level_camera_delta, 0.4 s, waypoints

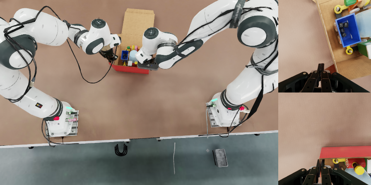R 51 1060 524, 1 100 -1, -99 1 13, 6. L -210 1059 568, -1 100 -4, 90 -1 -43, 3. Camera 1139, -1 95 31, 100 1 0

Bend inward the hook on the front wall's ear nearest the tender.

R500500500500500500494 L510501507500537498497
